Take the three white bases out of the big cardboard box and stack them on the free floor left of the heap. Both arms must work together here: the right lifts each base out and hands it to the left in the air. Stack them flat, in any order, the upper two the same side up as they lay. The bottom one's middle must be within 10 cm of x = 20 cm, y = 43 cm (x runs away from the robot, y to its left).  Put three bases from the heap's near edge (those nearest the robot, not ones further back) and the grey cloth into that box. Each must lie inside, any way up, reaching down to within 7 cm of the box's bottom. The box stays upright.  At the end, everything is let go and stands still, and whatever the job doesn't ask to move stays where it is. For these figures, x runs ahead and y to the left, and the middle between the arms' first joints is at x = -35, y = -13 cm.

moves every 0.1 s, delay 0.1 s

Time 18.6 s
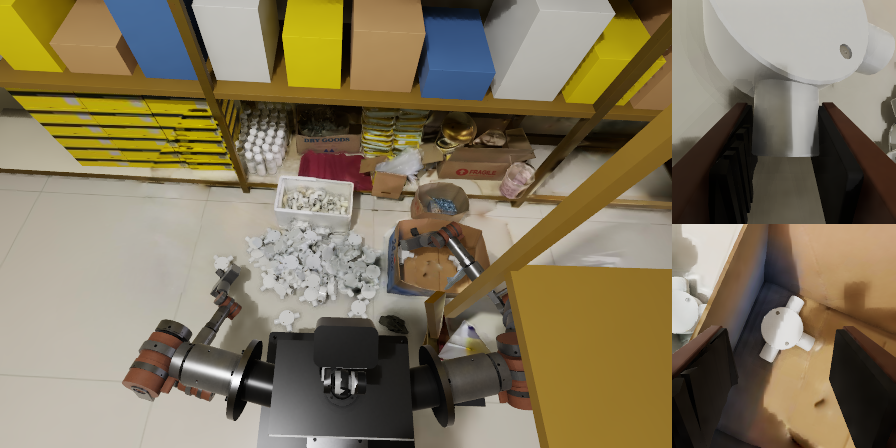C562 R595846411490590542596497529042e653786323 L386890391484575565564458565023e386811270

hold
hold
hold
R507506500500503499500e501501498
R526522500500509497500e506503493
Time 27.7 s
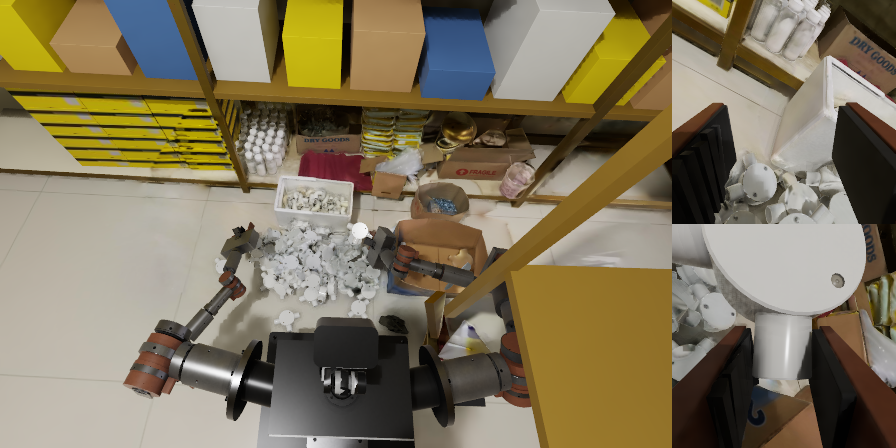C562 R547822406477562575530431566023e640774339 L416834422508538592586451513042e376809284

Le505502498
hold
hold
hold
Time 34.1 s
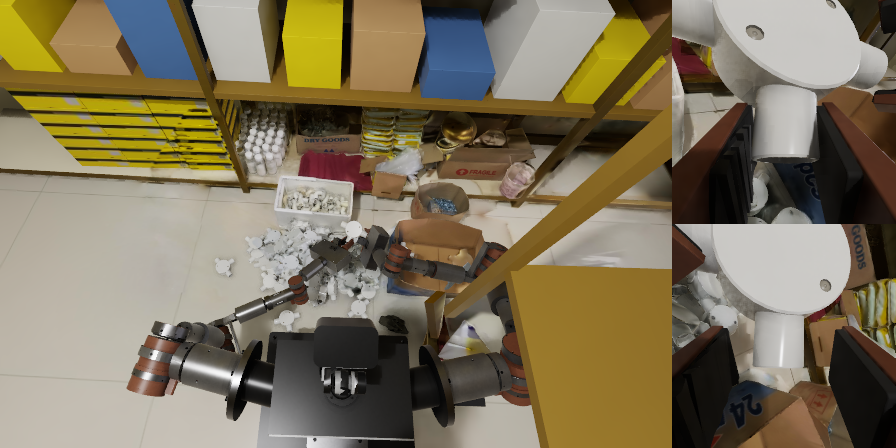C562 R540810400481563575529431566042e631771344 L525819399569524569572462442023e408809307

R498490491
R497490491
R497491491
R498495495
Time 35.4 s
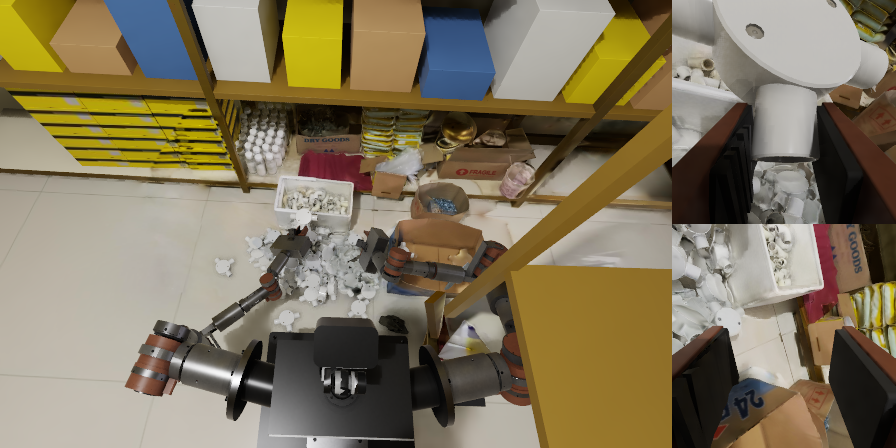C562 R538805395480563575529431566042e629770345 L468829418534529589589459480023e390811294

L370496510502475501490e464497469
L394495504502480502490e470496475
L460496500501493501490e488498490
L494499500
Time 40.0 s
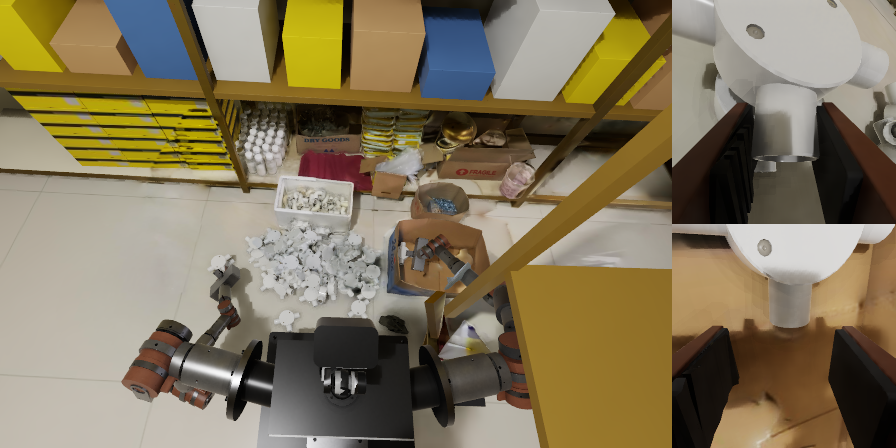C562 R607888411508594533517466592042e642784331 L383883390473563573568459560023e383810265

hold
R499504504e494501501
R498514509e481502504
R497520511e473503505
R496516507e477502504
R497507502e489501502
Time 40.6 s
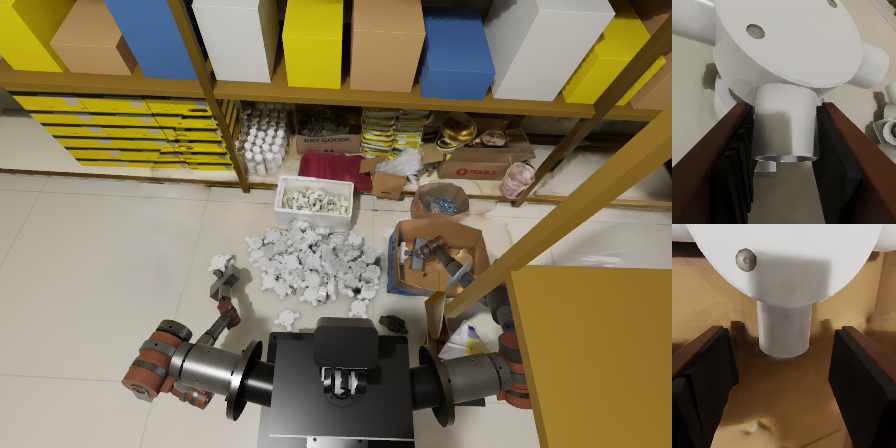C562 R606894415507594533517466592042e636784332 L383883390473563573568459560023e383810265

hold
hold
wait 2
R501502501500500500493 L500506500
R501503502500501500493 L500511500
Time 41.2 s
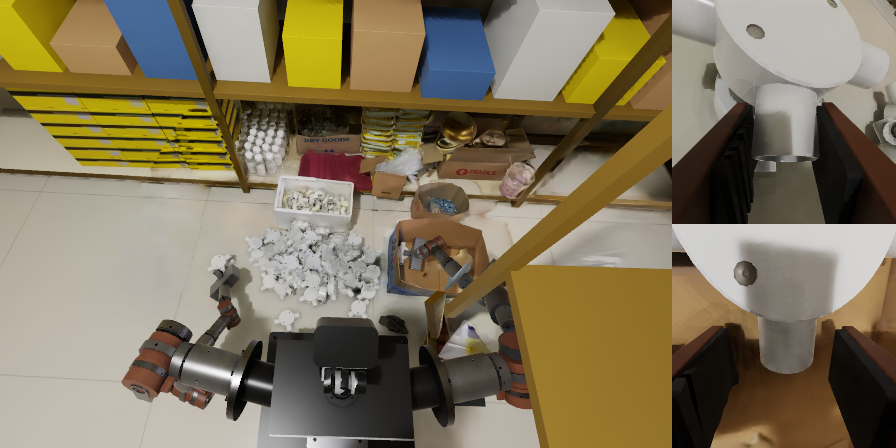C562 R606895415507594533517466592040e634785332 L384883390473563573568459560023e383810266

R501503502 L500511500
R501503501 L500510500499499500490
R501503501 L500508500
R500502501 L501506501
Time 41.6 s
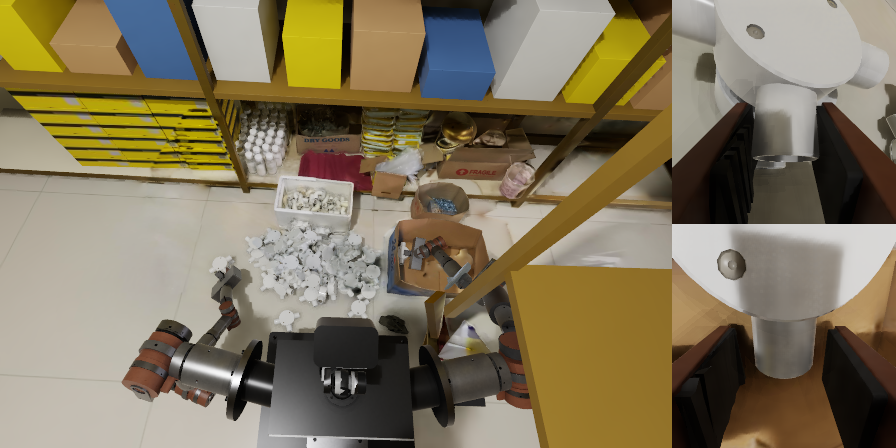C562 R607896416508594533518466592036e632785333 L384888390473563573568459561023e385811267

R499502501500500500495 L500504500
R499502501500500500495 L500503500
R499501500500500500467 L500501500500500500514
R500500500500500500468 L500500500500500500511
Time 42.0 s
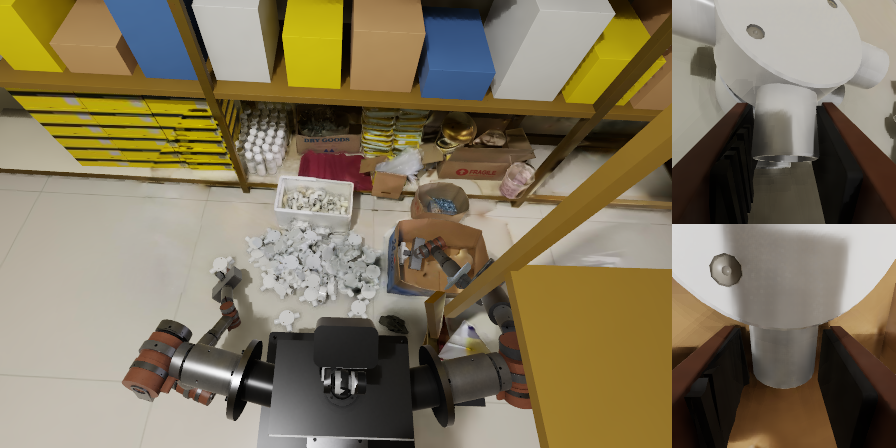C562 R607897416508594533518466592023e631785333 L384889390473563572568460561027e386811268

R500500500500500500478 L500500500500500500506
R500500500500500500478
R500500500500500500478
hold
R500495500 L499495498500500500507
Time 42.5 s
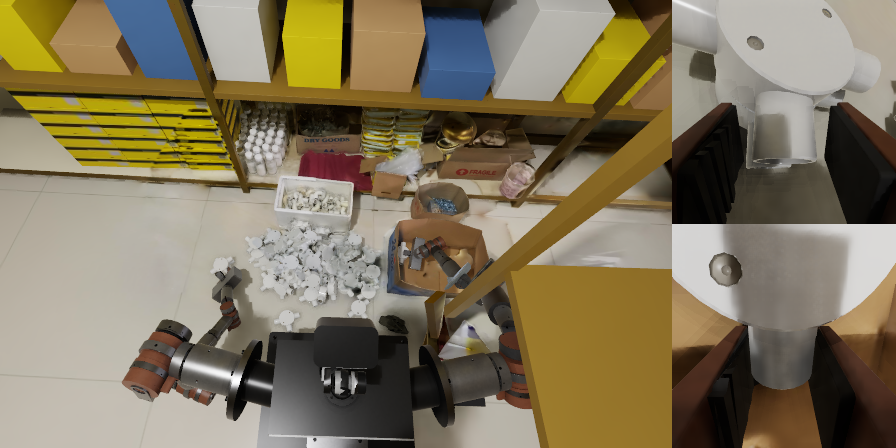C562 R607897416508594533518466592023e631784333 L384889390473563572568460561035e385811267

R500491500 L498490496500500500508
R499489500 L498489495
R501489500 L498489494
R501490501 L498489494
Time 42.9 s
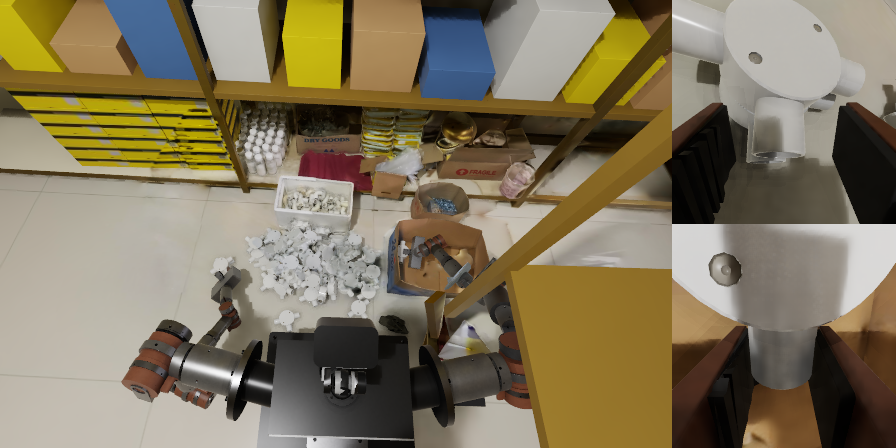C562 R606893416507594534517466592023e634784333 L384885388473563572568459561042e384810265

R501490501 L498489494
R500489500 L498489494
R501489500 L498489494
R501494501 L499494497
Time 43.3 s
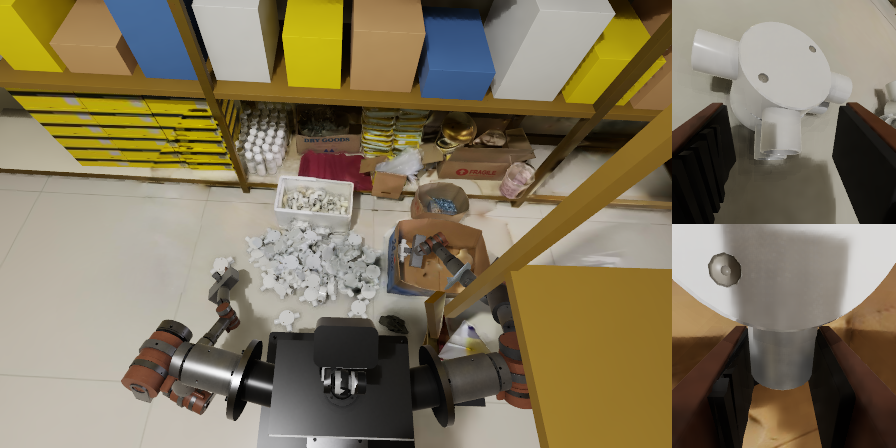C562 R606888416507594533517466592023e637783333 L383880386473563572568459561042e382810262

hold
hold
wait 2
R502491502499498500490e506496502
R510467507497494499490e520486506
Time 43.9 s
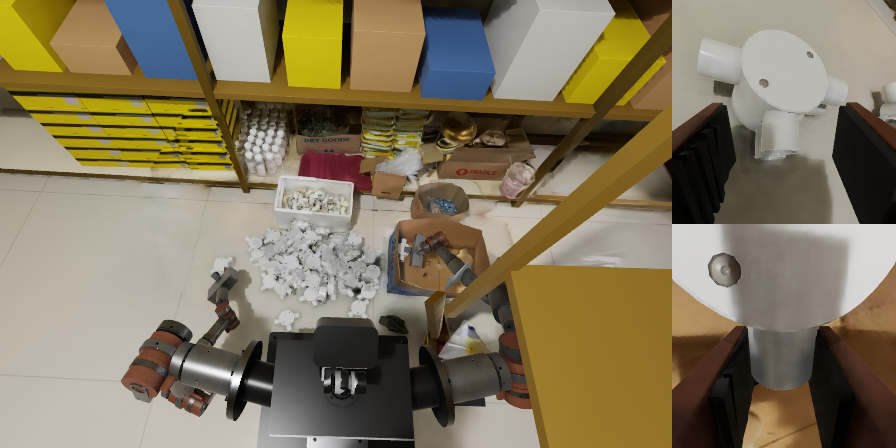C562 R606887416507594533517467593023e642780334 L383880386473563573568459561042e382809261

R518440509495488498490e536474510
R522423503493483497490e545465510
R523420493492480497490e546462507
R521431486493481498490e540466503
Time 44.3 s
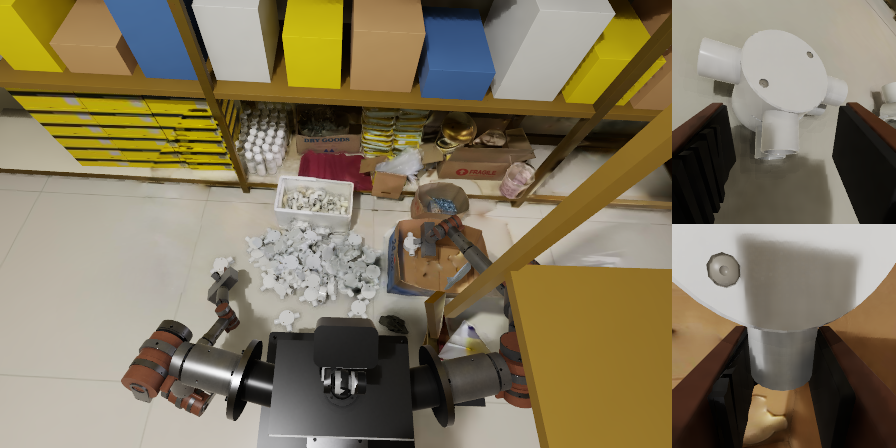C562 R613858415503597523492478597023e654771336 L383880386473563573568459561042e382809261

R515456488496488498490e526477500
R507482495498495499490e510491500
R501496499
hold
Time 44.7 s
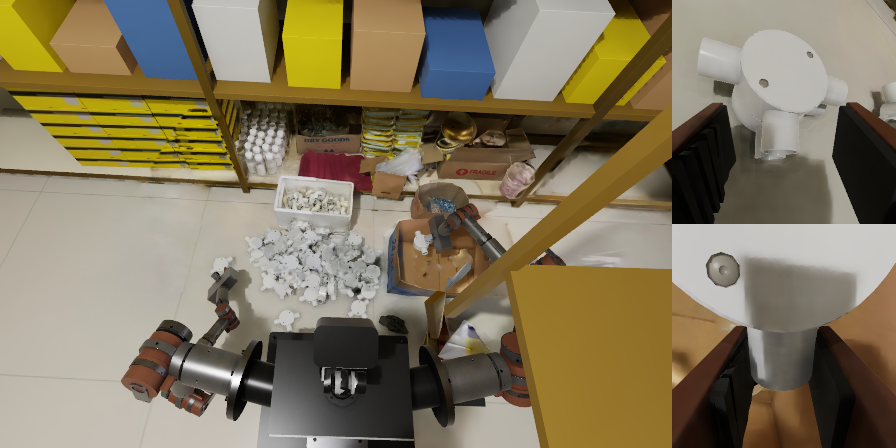C562 R618847412503598519481482597023e663763336 L383880386473563573568459561042e382809261

hold
hold
R472493506504493501490e491501505
R402472517515473505490e469500517
R325441514526452509490e445495528
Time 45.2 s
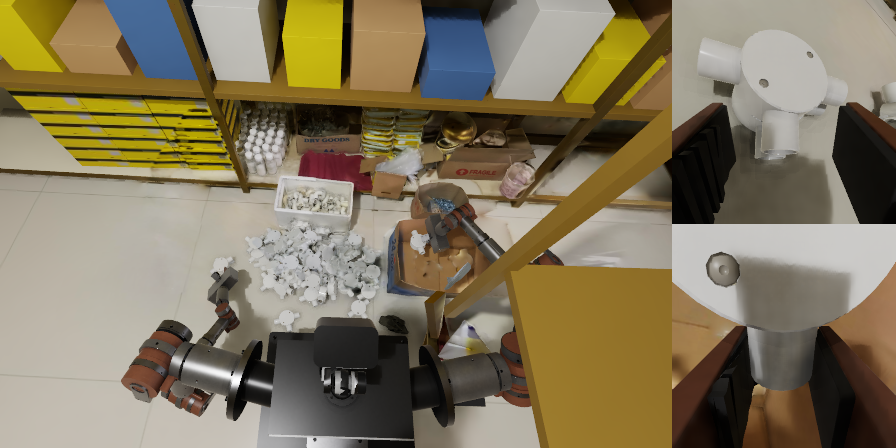C562 R600842416496596528465472590023e657763339 L383880386473563573568459561042e382809261

R380456504517468506490e461495520
R375444485519467507490e458491518
R344424466528456509490e446486521
R396446471517472506490e463489514
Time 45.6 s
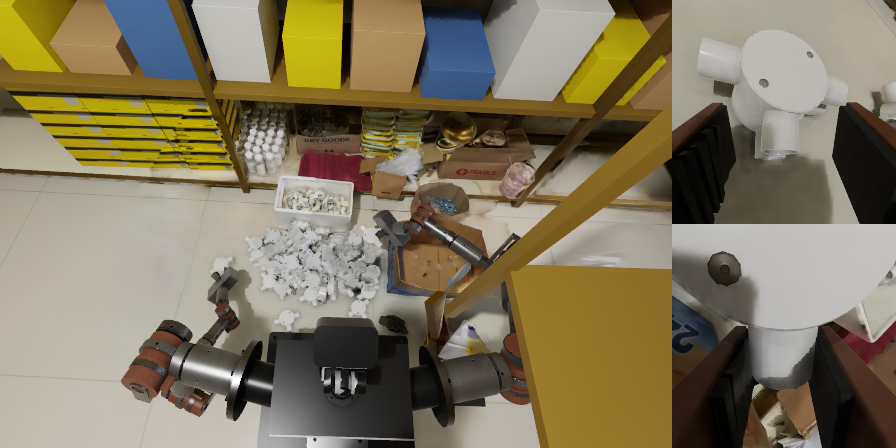C562 R533814412460578548429441538023e641761348 L383880386473563573568459561042e382809261

R451473480509486502490e480493506
R475486489505493502490e491497503
R490495494501497501490
hold
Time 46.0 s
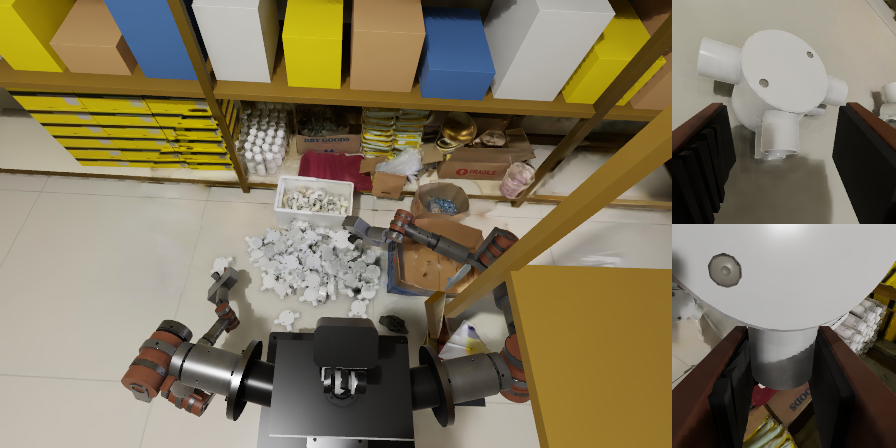C562 R522808407453574548426437525023e632758351 L383880386473563573568459561042e382809261

hold
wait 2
L504495506501499498500e501501504
L514481521503497494500e503503515
L530463540505495488500e507505529
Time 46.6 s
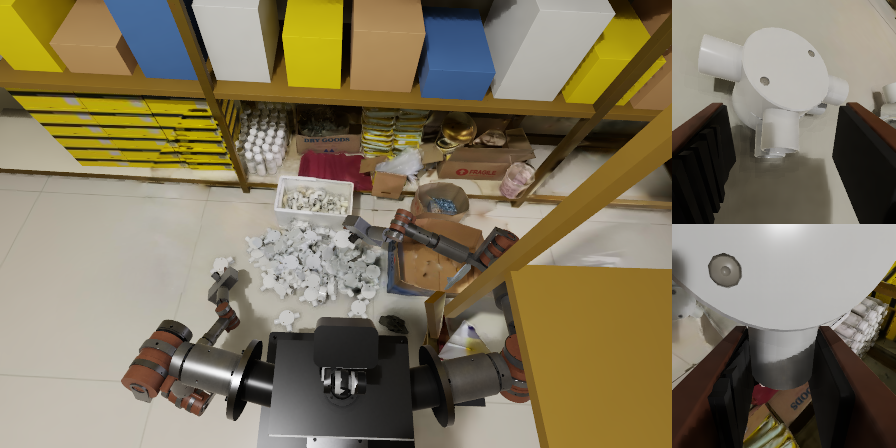C562 R522808407453574548426437525023e632758351 L385877389473564572564456563042e383810265

L546448552505494482500e510506542
L560438554505496478500e512505549
L570433550503500477500e513502552
L573433540501504478500e513499551
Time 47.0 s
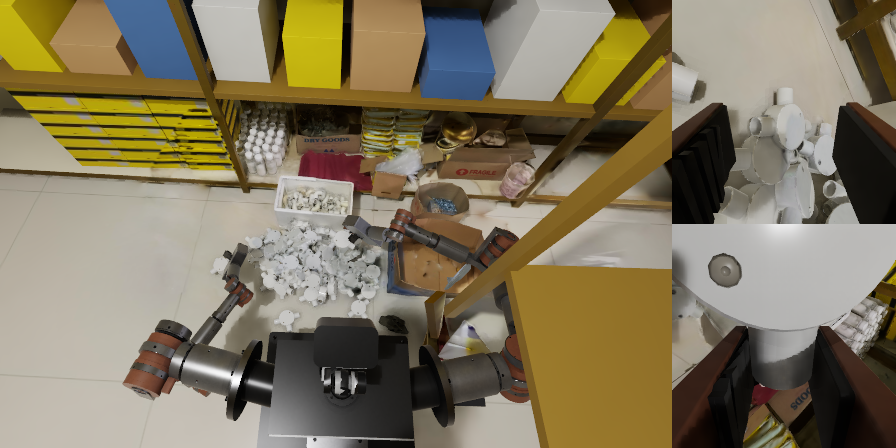C562 R522808407453574548426437525023e632758351 L405857406486566574547439564042e386811279

L570436529501506481500e511496545
L556448517500507486500e509495536
L535468508500505492500e505496522
L513487503500502497500e502498508
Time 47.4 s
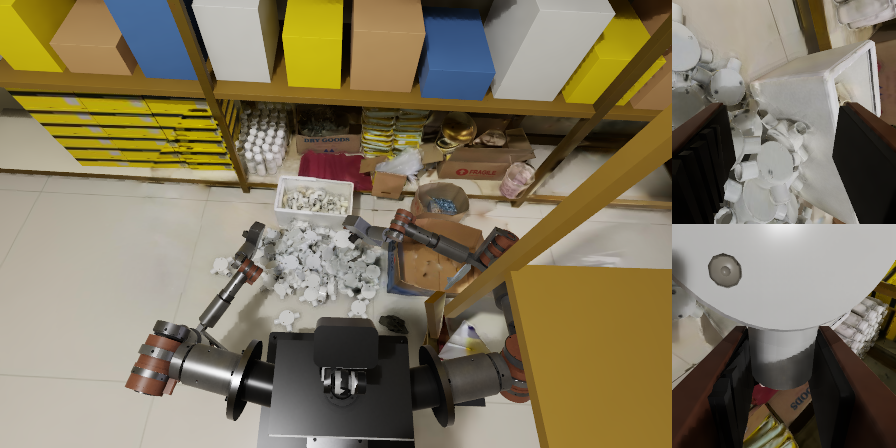C562 R522808407453574548426437525023e632758351 L432832417509567574535428560042e391810296

L502497501
hold
hold
hold
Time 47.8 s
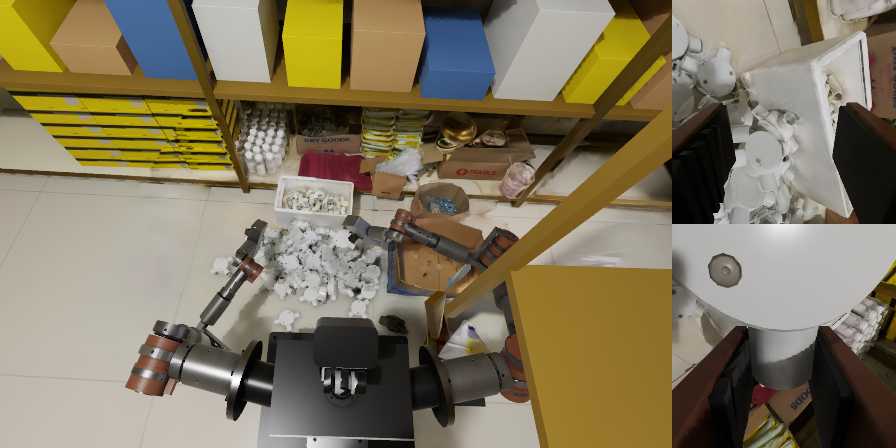C562 R522808407453574548426437525023e632758351 L433832416510567573535429560042e393810299

L511498500500501498500e504500503
L538490499497506494500e513498513
L572479495494512490500e523495527
L598464488493518487500e531491537
L610453477492524488500e536487541
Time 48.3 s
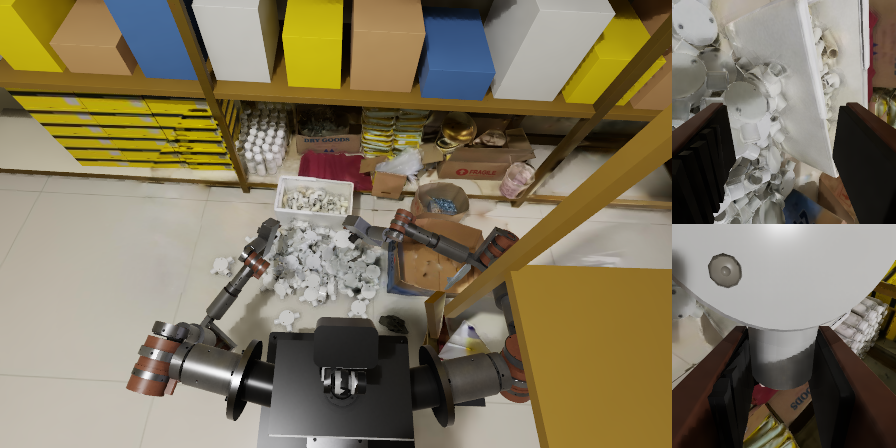C562 R522808407453574548426437525023e632758351 L460824412530571564536430561042e400808307

L608446468493527490500e537483542
L594446463496526492500e534481537
L571455464498522495500e527483528
L541471475499514497500e517489517
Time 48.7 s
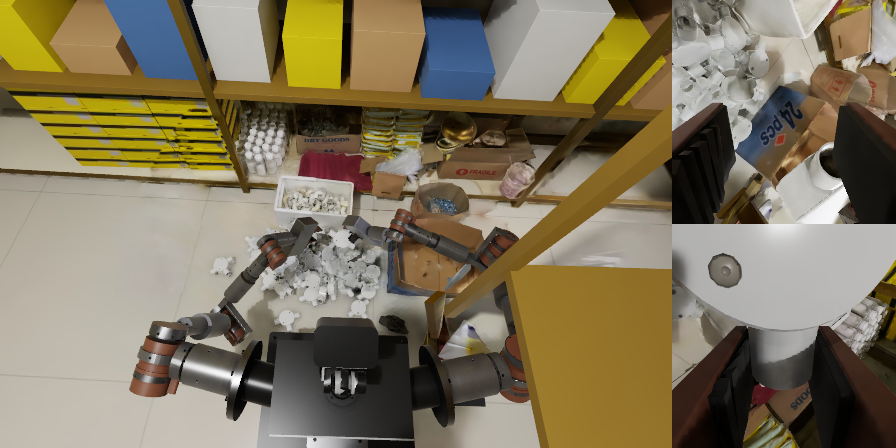C562 R522808407453574548426437525023e632758351 L499804396558571540550430551042e413802320

L515487490500505499500e506495507
L503497499
hold
hold
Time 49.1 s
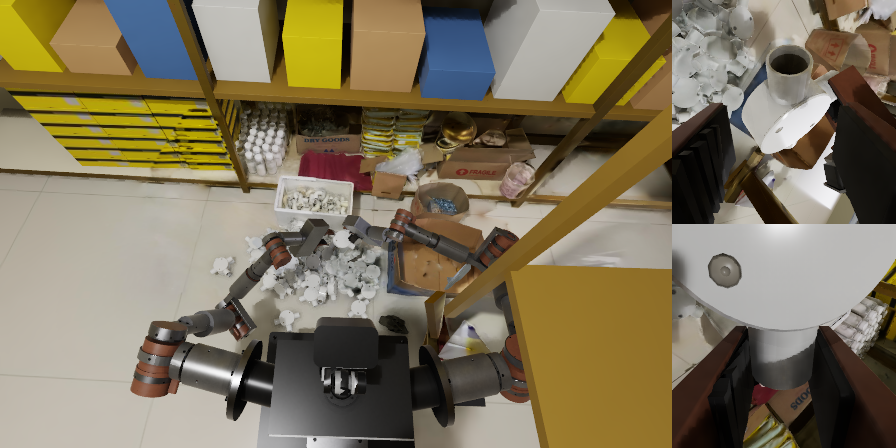C562 R522808407453574548426437525023e632758351 L504800393561570537551429549042e417800323

hold
R498497496
R496493492501499500490
R495492491
R495492491500498501490
R495492491
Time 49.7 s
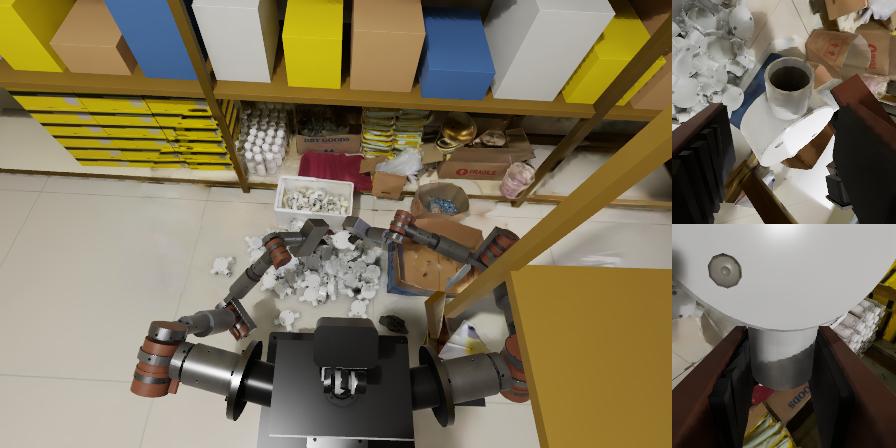C562 R521805404453574548426437524023e632757351 L504800393561570537551429549042e417800323

R497492492
R497493493
R497493494
R498495495
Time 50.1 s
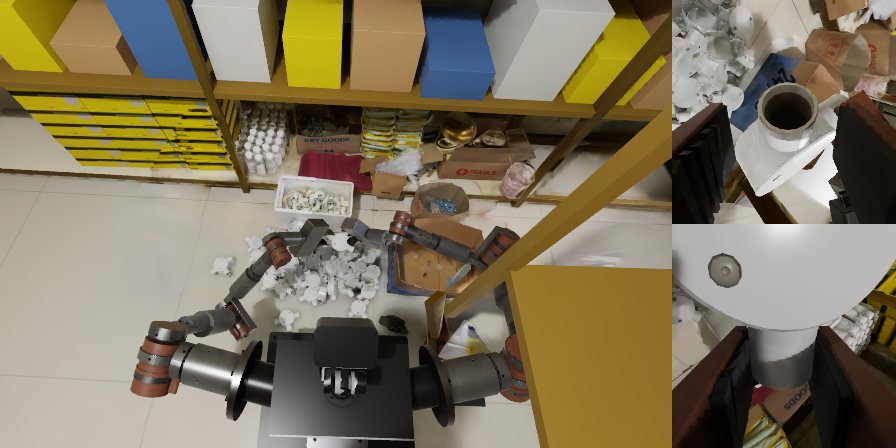C562 R520803401452574547426437523023e632757352 L504800393561570537551429549042e417800323

R498496496
R499498498
hold
hold
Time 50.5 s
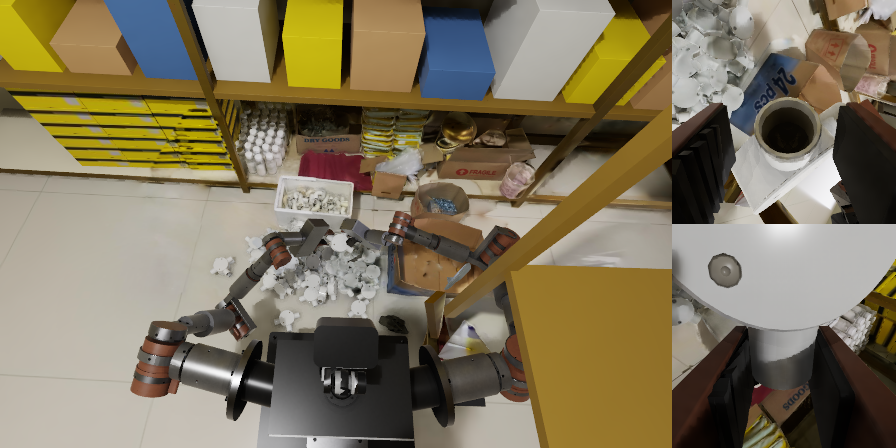C562 R519802400452574547426437523023e631756352 L504800393561570537551429549042e417800323

hold
L500500500500500500460
L500500500500500500460
L500500500500500500477
L500500500500500500477
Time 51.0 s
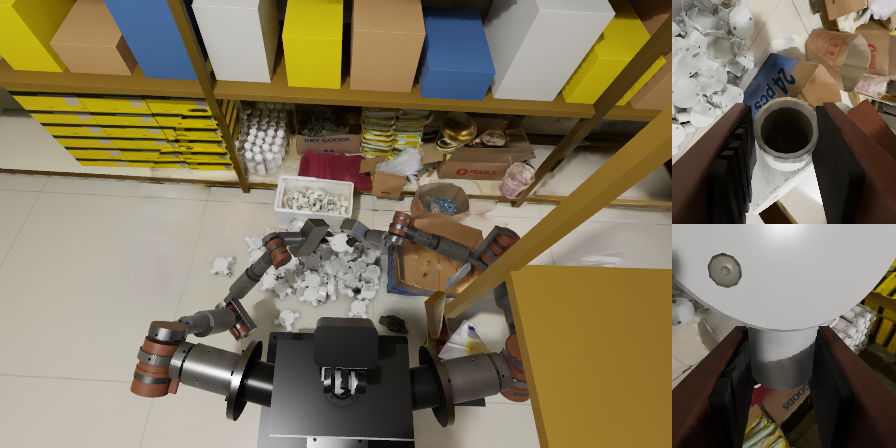C562 R519801400452574547426437523023e631756352 L504800393561570538551429549024e417800323

L500501500500500500477
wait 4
R500500500500500500520
R500500500500501500520
R500500500500500500512
hold
hold
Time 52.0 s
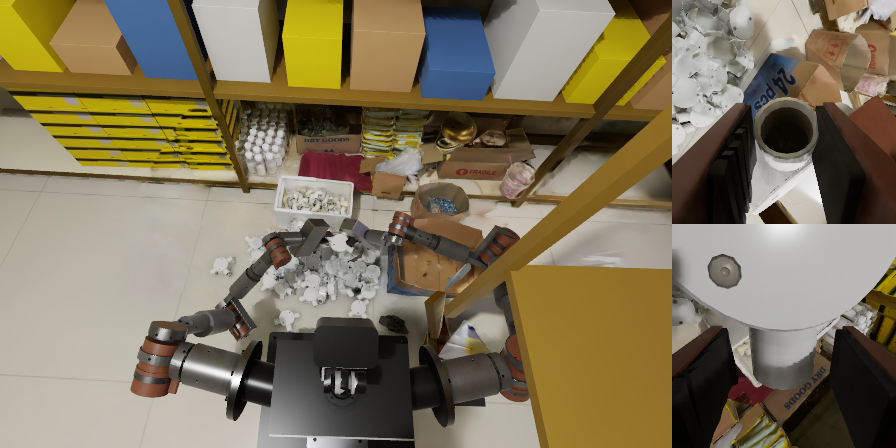C562 R519802400452574548426437524042e632756352 L504800393561570538551429549024e417800323

hold
R503496499
R506492497
R508490497
R508490497
R508490497
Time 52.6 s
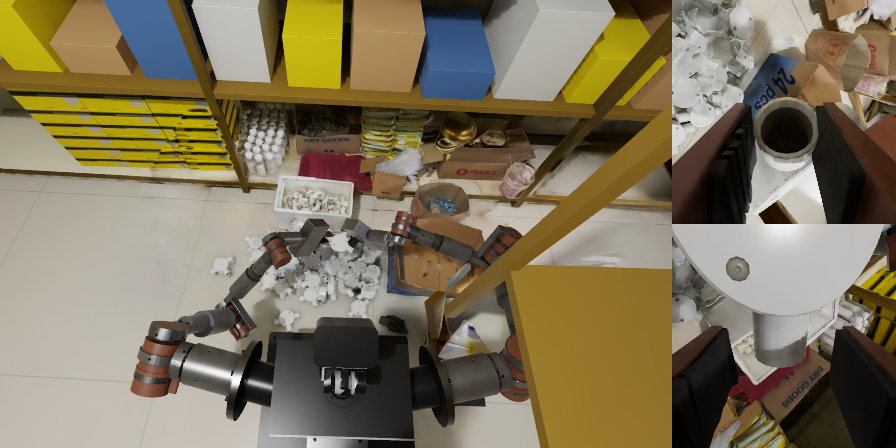C562 R521798398452574547426437523042e634754352 L504800393561570538551429549024e417800323

R508489497
R508489497
R507490497
R504494498
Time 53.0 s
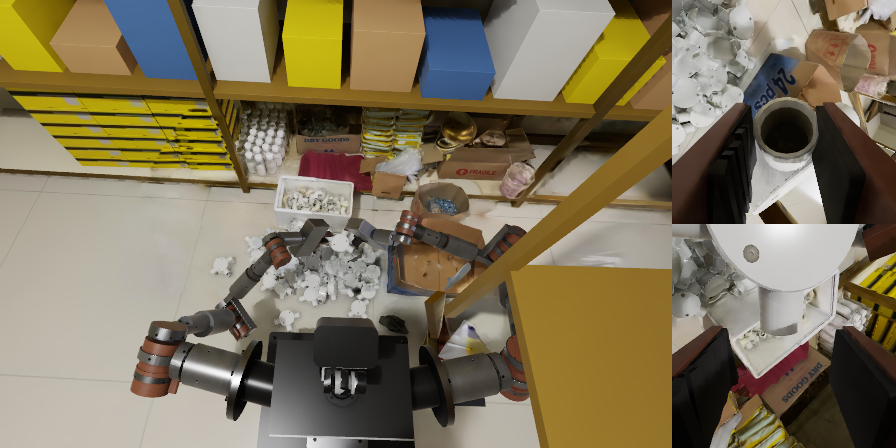C562 R524794396452574547426437523042e637752353 L504800393561570538551429549024e417800323

R502498500
hold
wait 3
L493506503498500500490e495501499
L476524511495498499490e483505494
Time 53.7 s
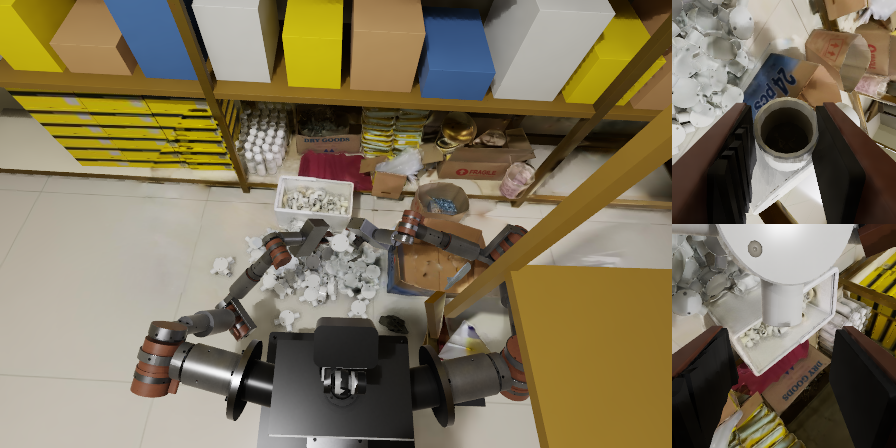C562 R525793396452574548426437523042e637752353 L503801393561570537551429549024e414801322

L452544521493495498490e467509487
L427558527490493496490e454510480
L407560531490489494490e447508476
L394552532493485493490e444505474
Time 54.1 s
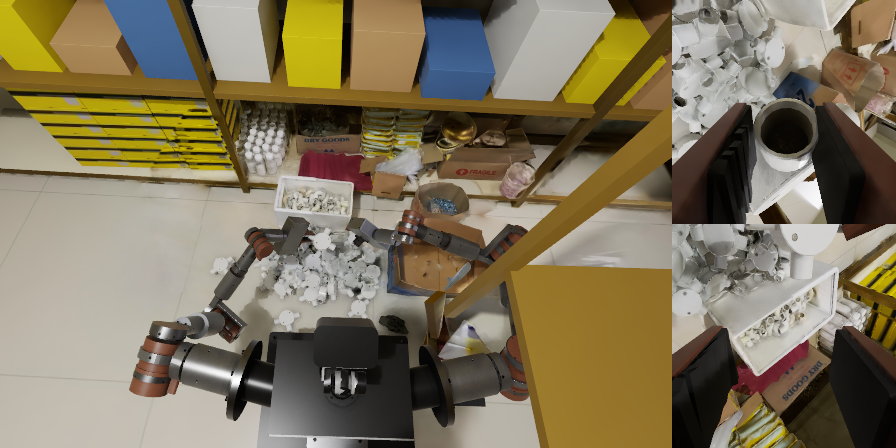C562 R525793396452574548426437523042e637752353 L481819403562571534544433560024e401803318

L388541529497484492490e447501473
L392527525500484493490e454498475
L410515518501485495490e464496480
L444506510501491497490e478497488
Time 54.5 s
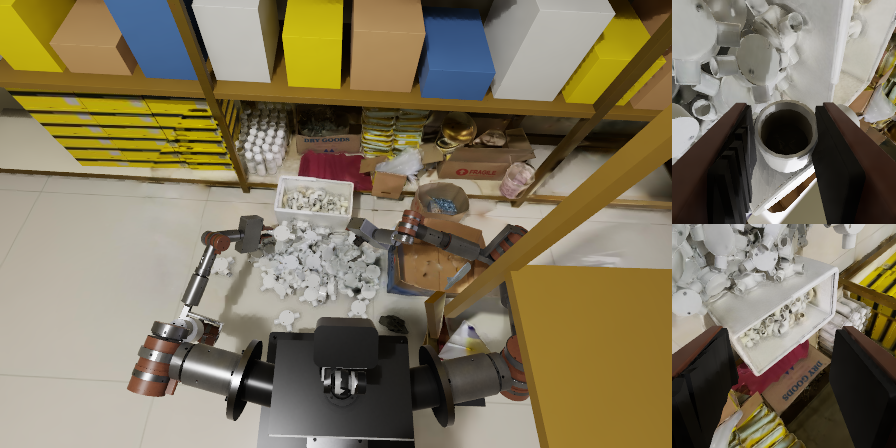C562 R525793396452574548426437523042e637752353 L437834416561565545521432570024e381804309

L478502503500497499490e492498496
L496501501
hold
hold
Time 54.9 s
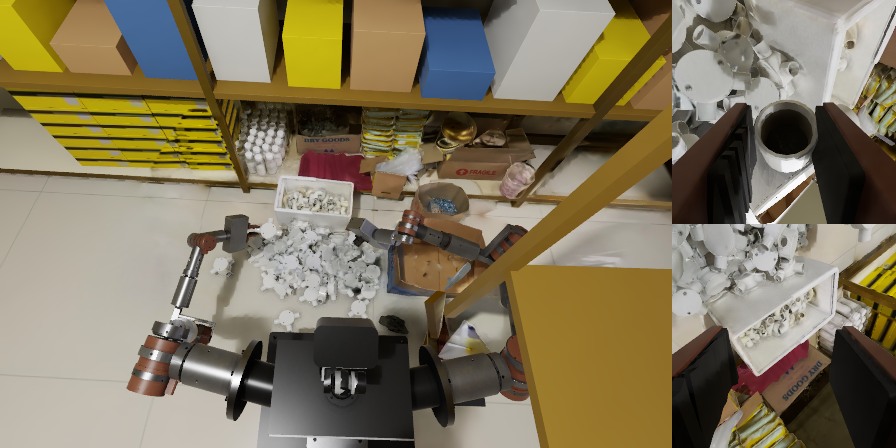C562 R525793396452574548426437523042e637752353 L427835418559564549517431571024e375803304

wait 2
L489510497499497499490e498502493
L458535487496491496490e492504476
L421564472492483494490e484505458
L392578457490476494490e480503447
L380574445491473496490e480500444
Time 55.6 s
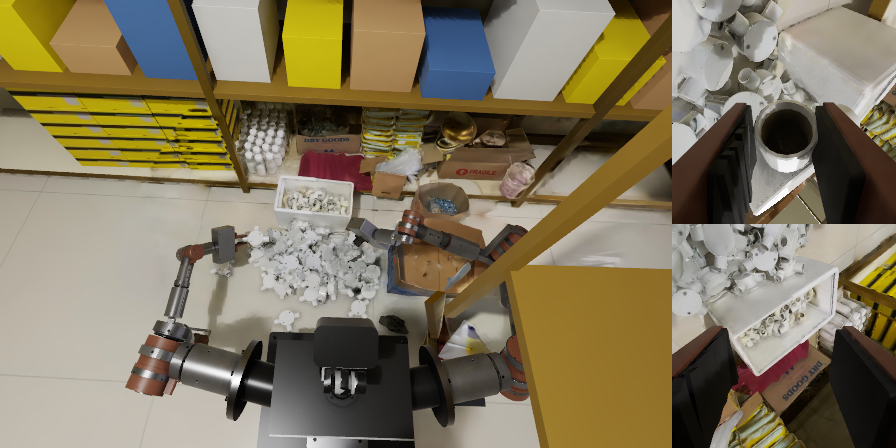C562 R525793396452574548426437523042e637752353 L398858409553564555495437578024e371804292

L390558443494475498490e484497451
L427535458496483499490e490497468
L471513482498493500490e496498487
L495502497
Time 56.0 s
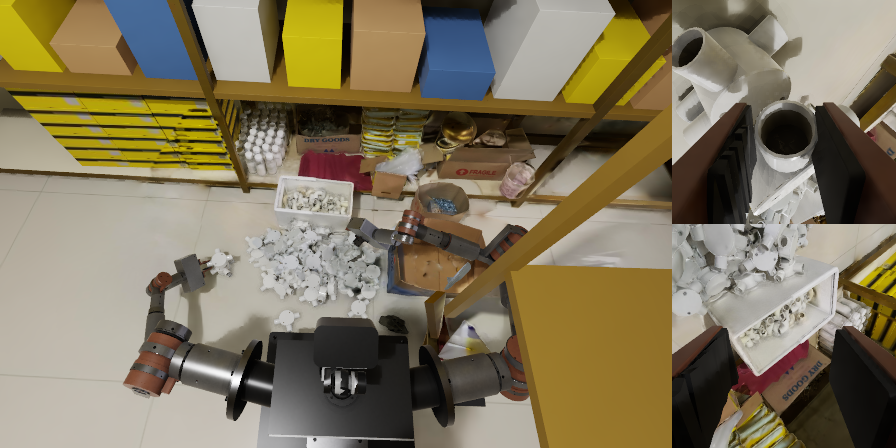C562 R525793396452574548426437523042e637752353 L366875393539568563473443578024e366804278

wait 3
R500502499e498500500
R500509495497502500500e499501500
R501518490493504500500e498502500
R503526486490506501500e499502499
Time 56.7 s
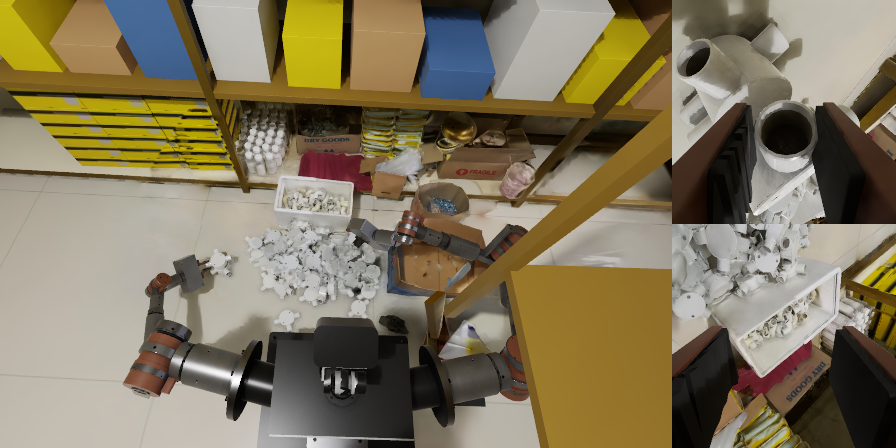C562 R525796395453576546427438528042e637752353 L366875393539568563474443578024e366804277

R505534482488508501500e500503499
R507541478486509500500e500504498
R509546473483511500500e500504498
R512549470482514500500e500505498
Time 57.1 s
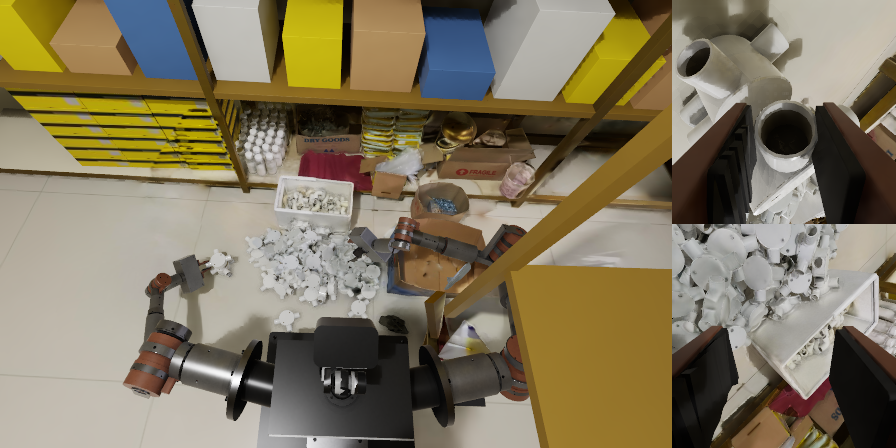C562 R528810387457582537433443548042e637753352 L366875393539568563474443578024e366804277

R516551468482516499500e500505498
R520553465481517497500e500505498
R524554463480519496500e500505498
R526553463481520496500e500505498
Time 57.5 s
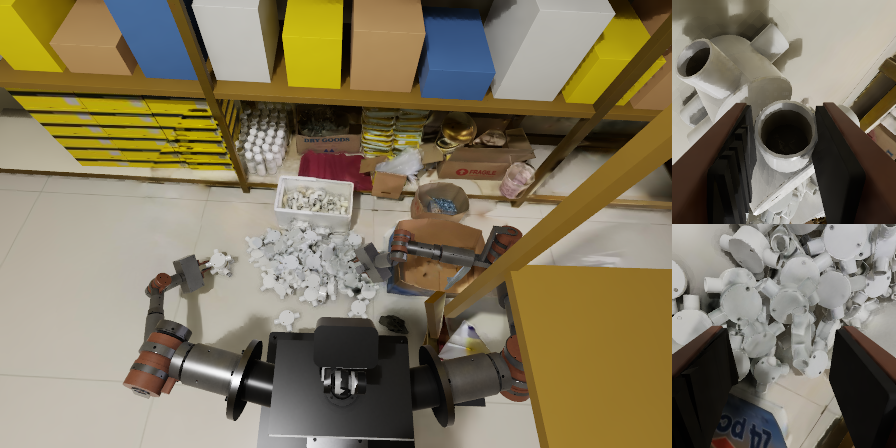C562 R536835371467592520452465580042e638755351 L366875393539568563474443578024e366804277

R530551463482521494500e501505498
R533549463483522493500e500505498
R534546464485523493500e501505498
R536542465486522492500e501504498
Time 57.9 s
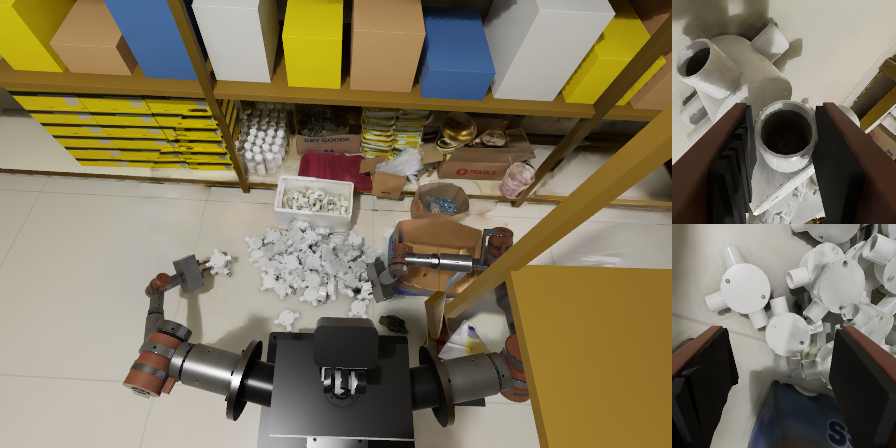C562 R549856355478598505481491598042e638757350 L366875393539568563474443578024e366804277

R537539467487521491500e500504498
R537535470489521490500e500503499
R536530473491520491500e500503499
R533526477493519492500e501502499
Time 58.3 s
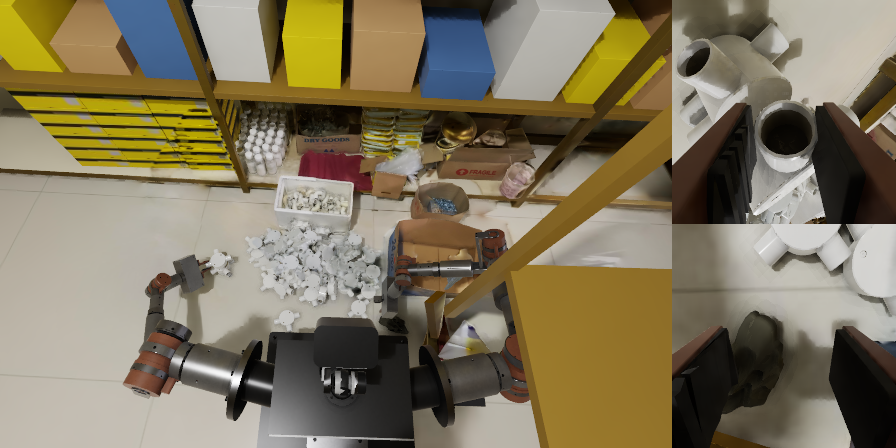C562 R564871342490599492514509599042e638758350 L366875393539568563474443578024e366804277

R530522480494517492500e500503499
R526517483495513493500e499503499
R521513487497511494500e499502499
R515510491498508495500e499502500
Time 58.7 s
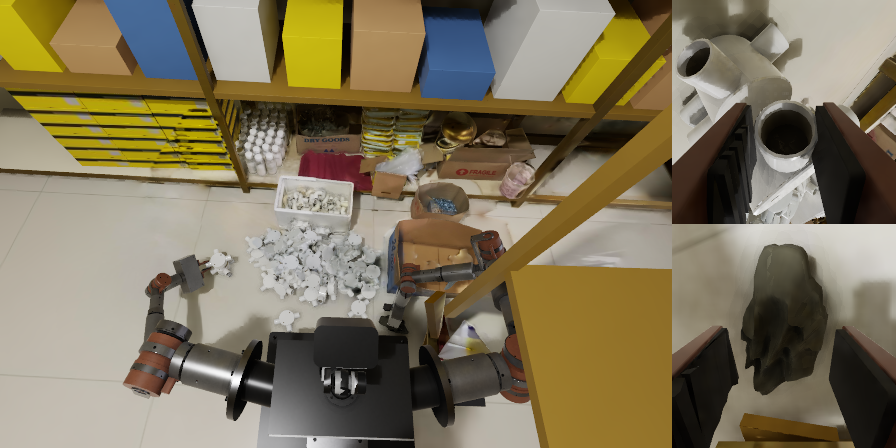C562 R575878334498599486536513592042e638759349 L366875393539568563474443578024e366804277

R508506495499504497500e499501500
R503502498e500500500
hold
hold
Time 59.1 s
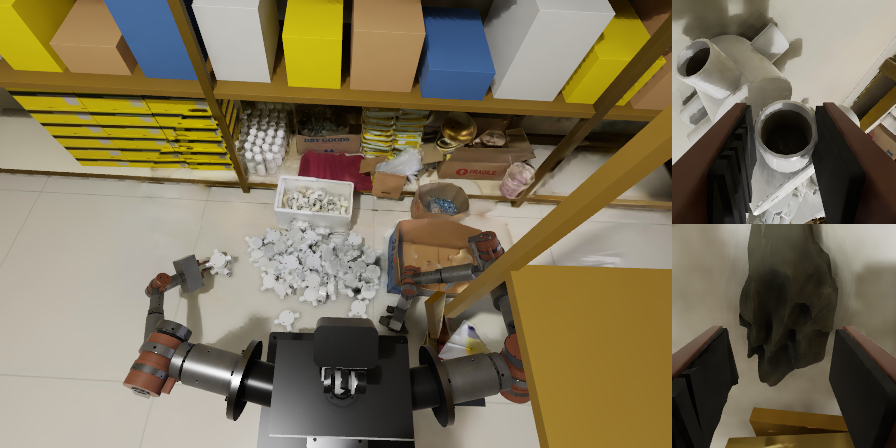C562 R577880333500599485540513591042e638759349 L366875393539568563474443578024e366804277

hold
hold
R501501500500500501530 L499502500
R501503499499500501530 L499504500
R500508498499500500511 L499505500
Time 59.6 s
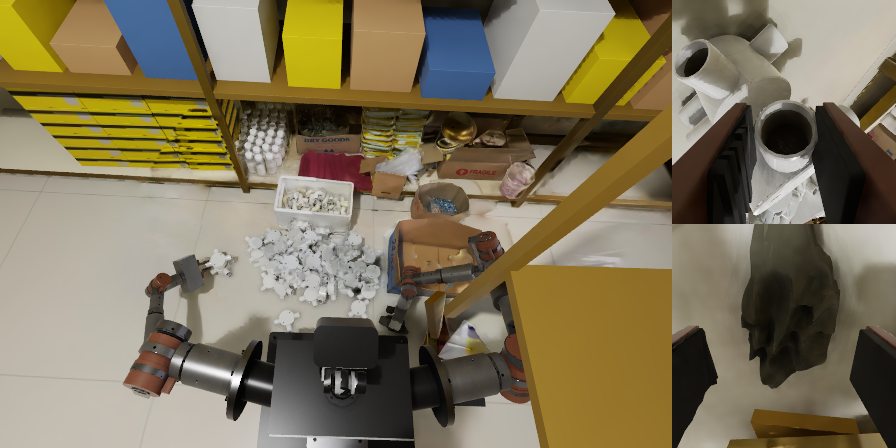C562 R577880333499599485540514591072e638760349 L366875393539568563474443578024e366804278

R501512499 L499505500499500500490
R501513499 L499505500
R500513498 L500504500
R500513498 L501504500
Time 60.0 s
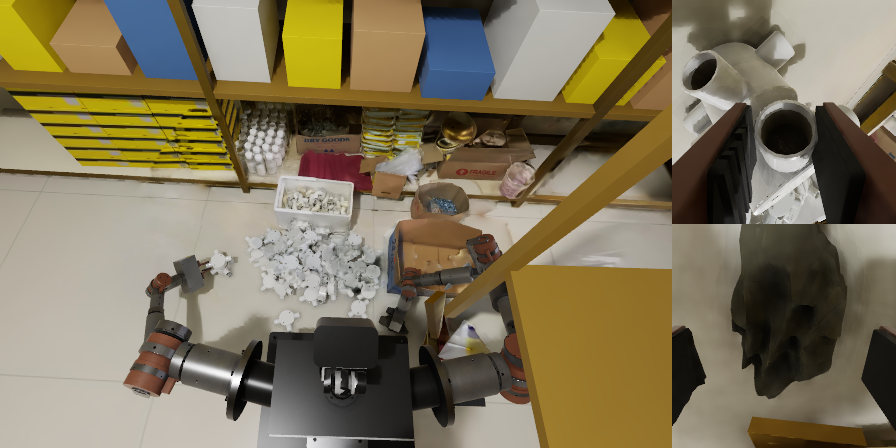C562 R578886332500599484541514590072e637763348 L366877393539568562474443578024e366804279

R501513498 L500505500
R501513498 L500505500
R500513499 L500505500
R500513499 L500505500
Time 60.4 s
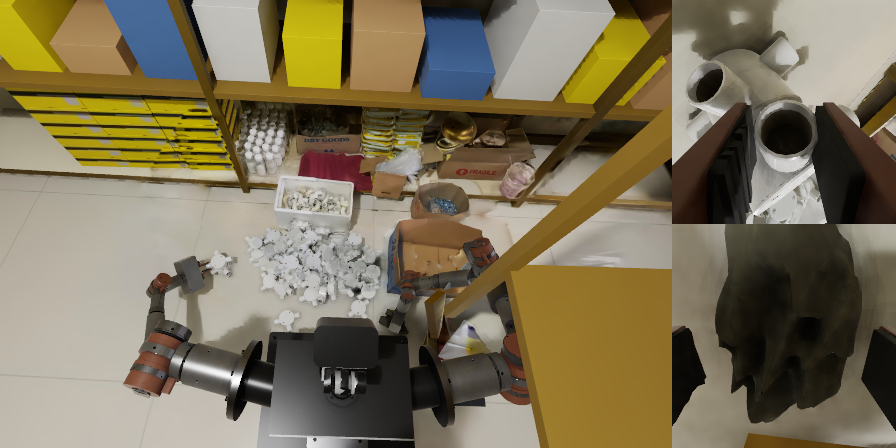C562 R578891332500599484541514590072e636767346 L365879393538568562474443578024e366804280

R500513498 L500504500
R501511498 L500503501
R501509498 L500502500
R500507499 L501501500
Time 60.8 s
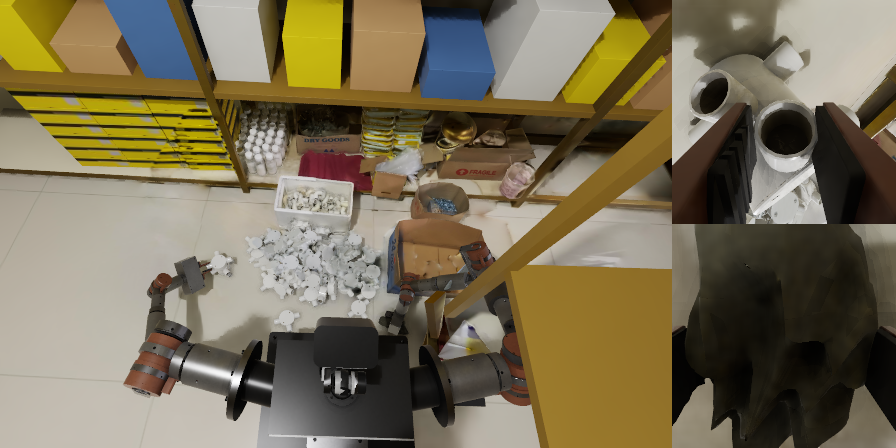C562 R578896331500599484541514590072e634769344 L365881394538568562474443578024e366804280

R500506500 L500501500
R500503500500500500460 L500501500500500500514
R501501500500500500460 L500500500500500500510
R500500500500500500460 L500500500500500500505
